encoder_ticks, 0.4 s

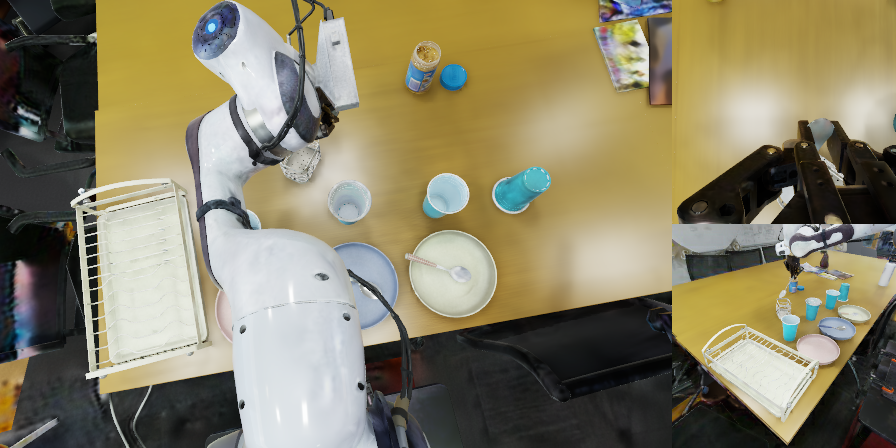R joints -9 45 7 -63 -31 116 -80, 796 -161 239, 15 -41 -90, -98 5 -18, 18. Camera 433 -97 864, 22 -3 -98, -22 -98 -2
1942,2557,2123,1335,1701,3369,1137,18

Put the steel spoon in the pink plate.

1939,2534,2128,1321,1716,3339,1109,0
